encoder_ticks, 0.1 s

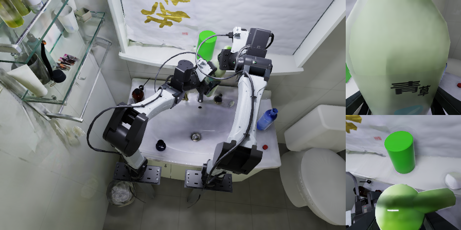R joints -9 84 101 -58 -24 -8, 386 -151 493, 76 29 -59, 25 -96 -15, 35. L joints -28 90 59 15 26 11, 386 -131 378, 56 -80 -23, -83 -56 -6, 71. Camera -174 -3 1031, 48 3 -88, 10 -100 2
1948,2998,3201,1391,1778,1960,35,1729,3072,2723,2223,2344,2169,71

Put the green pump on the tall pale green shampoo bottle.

1953,2999,3200,1389,1786,1968,14,1728,3071,2724,2225,2340,2165,30
